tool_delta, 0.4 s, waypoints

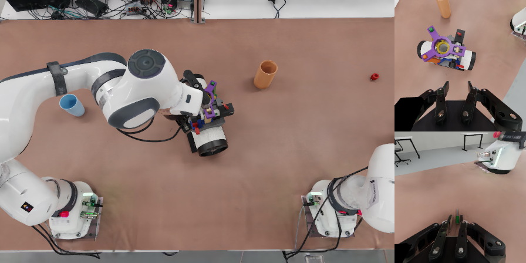R 913 1021 274, -30 70 -65, -91 -1 41, 22. L -52 714 304, 14 99 9, 52 0 -86, 52. Camera 1038, 0 94 35, 100 0 0

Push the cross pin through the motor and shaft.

R499501502500500500498 L500501500499500500501
